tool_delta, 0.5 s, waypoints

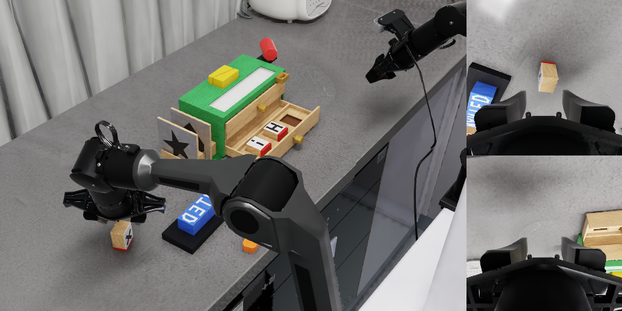R 325 679 1130, -45 79 43, -70 -1 -72, 47. L -194 725 723, -2 90 43, -100 -5 5, 51. Camera 806, 0 63 78, 100 0 0

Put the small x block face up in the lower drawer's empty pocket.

R500500500500500500501 L504509503503491502501
